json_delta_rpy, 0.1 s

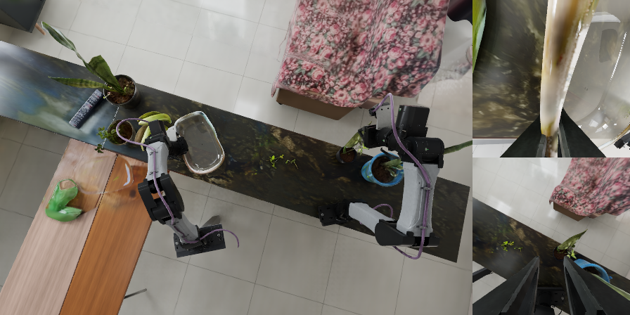R 277 -353 304, 44 3 -90, -1 -100 -4, 34. L 388 306 30, 6 -33 -94, 17 -93 33, 7. Camera 145 124 1134, 15 -3 -99, -19 -98 0

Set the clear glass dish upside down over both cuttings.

{"left": {"position": {"x": 0.0, "y": -0.2, "z": 13.3}, "rotation": {"roll": 0.0, "pitch": 0.3, "yaw": 0.0}, "grip": 0.00}}
